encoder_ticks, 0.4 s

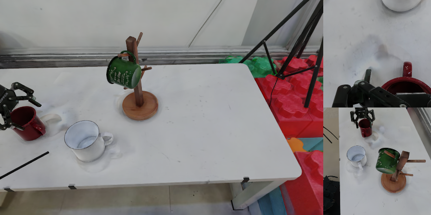R joints -133 6 373 -101 -59 -120 -56, 269 371 99, 25 -41 -88, -95 -27 -15, 88. Camera 159 -207 613, 55 34 -76, 51 -86 -1
531,2118,6293,895,1378,678,1416,88

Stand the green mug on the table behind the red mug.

460,2085,6343,982,1419,677,1429,84
